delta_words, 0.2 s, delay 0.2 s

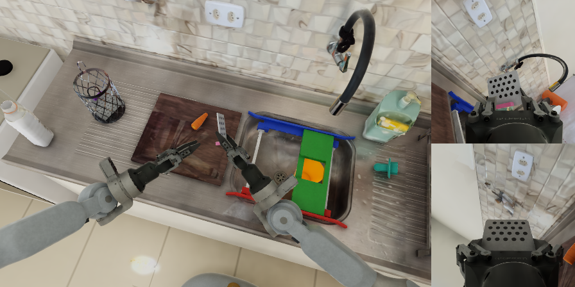R 14 715 358, -60 -25 77, 21 87 44, 92. L -57 706 318, 84 -10 53, 24 -81 -53, 47. Camera 1025, 0 91 41, 100 0 0

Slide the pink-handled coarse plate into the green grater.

R right 8 up 16 tipnear 2 cw 4 tipleft 7 close 41 L right 24 down 5 near 10 tipnear 6 ccw 4 tipright 11
